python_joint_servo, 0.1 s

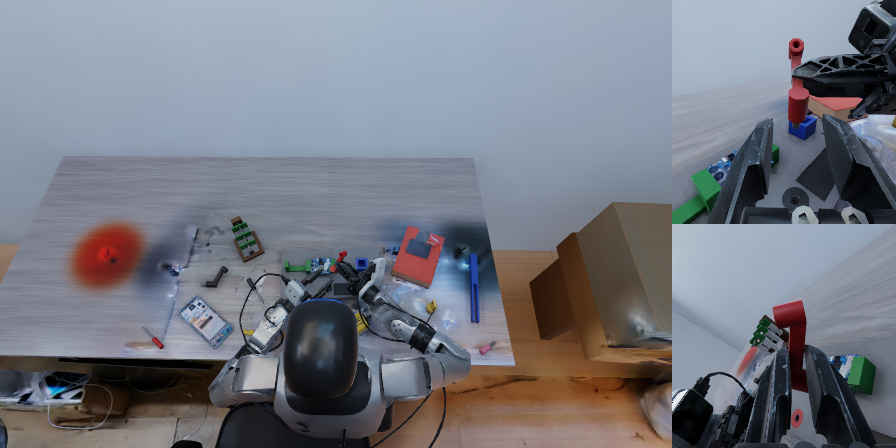R joints -22 -43 49 -19 88 -14 -1, 303 -13 131, 73 68 -1, 43 -48 -76, 10. L joints -2 36 -29 -11 -28 -17 -15, 275 27 104, 68 -73 10, -73 -68 2, 34. Camera -99 -28 1049, 50 3 -87, 2 -100 -2
right.servo_j([-0.377, -0.754, 0.856, -0.337, 1.540, -0.241, -0.025])
right.gripper.move(0.010)
left.servo_j([-0.036, 0.626, -0.509, -0.195, -0.482, -0.290, -0.269])
left.gripper.move(0.034)

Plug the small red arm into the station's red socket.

right.gripper.move(0.000)
left.servo_j([-0.077, 0.586, -0.533, -0.177, -0.463, -0.246, -0.237])
left.gripper.move(0.035)
